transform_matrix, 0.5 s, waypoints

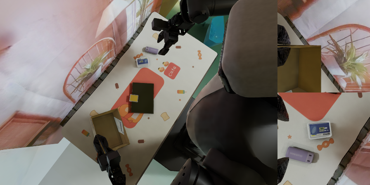R 368 -263 139, 28 20 -94, 59 -81 0, 69. L 345 332 169, 83 -32 -45, -51 -77 -38, 3. Camera 187 202 1031, 13 -19 -97, -82 -57 0
right matrix: 0.755 0.592 0.282 0.368 0.556 -0.806 0.202 -0.263 0.346 0.004 -0.938 0.139; gripper: 0.069
left matrix: 0.225 -0.507 0.832 0.345 -0.547 -0.772 -0.322 0.332 0.806 -0.383 -0.451 0.169; gripper: 0.003

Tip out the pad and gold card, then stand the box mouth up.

right matrix: 0.755 0.592 0.282 0.368 0.557 -0.806 0.201 -0.263 0.346 0.005 -0.938 0.139; gripper: 0.070
left matrix: 0.458 -0.380 0.804 0.345 -0.285 -0.919 -0.272 0.331 0.842 -0.104 -0.529 0.130; gripper: 0.000
